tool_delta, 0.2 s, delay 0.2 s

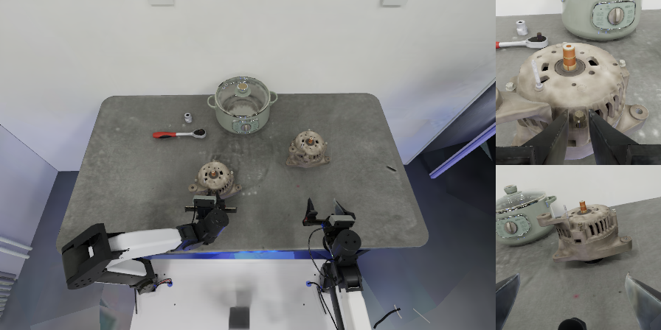R 260 824 340, -12 17 98, 97 25 8, 88. L -106 851 382, 3 38 92, 100 1 -4, 16. Camera 979, 1 86 50, 100 -1 0

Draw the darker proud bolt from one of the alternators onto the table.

L499500502500500500499
